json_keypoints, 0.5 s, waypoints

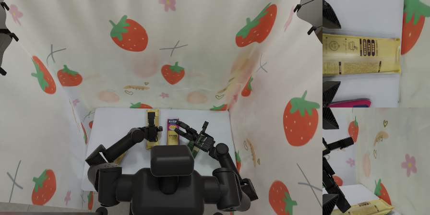R 424 -37 181, 50 87 0, 0 -1 -100, 108. L 453 103 44, 51 3 -86, 7 -100 1, 94. Camera -83 27 1333, 48 1 -88, 4 -100 1
{"right": {"points": [364.5, -141.2, 181.7, 424.2, -36.9, 245.2, 424.5, -37.6, 117.4]}, "left": {"points": [392.6, 99.9, 147.9, 457.5, 46.0, 45.2, 449.0, 160.1, 43.7]}}

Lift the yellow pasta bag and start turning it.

{"right": {"points": [364.1, -141.1, 182.4, 423.8, -36.7, 245.8, 423.6, -37.1, 118.0]}, "left": {"points": [389.0, 99.5, 112.2, 451.9, 63.9, 8.7, 446.6, 141.8, 8.1]}}
